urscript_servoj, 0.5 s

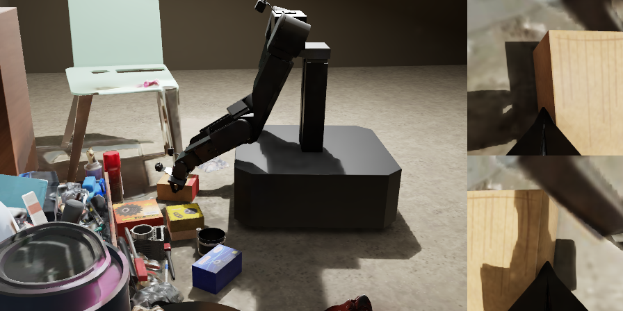R joints -15 3 22 -49 -33 -8 35, 542 -105 51, 39 24 -89, -4 -96 -28, 0. L joints 23 4 -25 35 24 -2 -36, 556 25 49, 30 -32 -90, -22 -94 26, 0. Torso joints 317. Base. Camera 257 1995 926, 3 -94 -34, -100 -3 0
servoj([-0.2625, 0.0529, 0.3898, -0.8547, -0.5717, -0.1412, 0.6191]) # right
rq_move(255) # right
servoj([0.4022, 0.0645, -0.4374, 0.6174, 0.4243, -0.0340, -0.6273]) # left
rq_move(255) # left
set_torso([0.317])
set_base([0.000, 0.000, 0.0000])

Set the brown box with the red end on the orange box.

servoj([-0.2426, 0.0613, 0.3902, -0.9586, -0.5495, -0.2020, 0.7150]) # right
servoj([0.3674, 0.0342, -0.5033, 0.7616, 0.4826, 0.0505, -0.7152]) # left
